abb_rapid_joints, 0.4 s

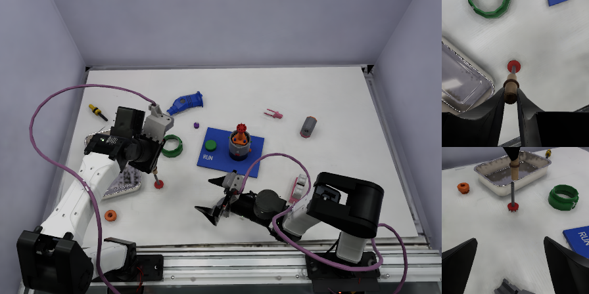R joints 65 104 23 81 0 -1, 180 81 111, 42 91 0, 91 -42 1, 85. L joints -13 69 58 -49 8 15, 262 234 151, 44 -25 -86, -50 -87 0, 16. Camera -155 47 969, 50 -1 -87, -1 -100 1
T_ROB_R: MoveAbsJ [64.8,103.6,23.3,80.6,0.2,-1.3], vmax, fine, tool0;
T_ROB_R: g_MoveTo 85.4;
T_ROB_L: MoveAbsJ [-13.0,68.7,58.3,-49.2,7.6,15.3], vmax, fine, tool0;
T_ROB_L: g_MoveTo 15.5;

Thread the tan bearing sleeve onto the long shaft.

T_ROB_R: g_MoveTo 86.2;
T_ROB_L: MoveAbsJ [-13.6,68.4,55.5,-47.7,6.5,14.5], vmax, fine, tool0;
T_ROB_L: g_MoveTo 0.0;
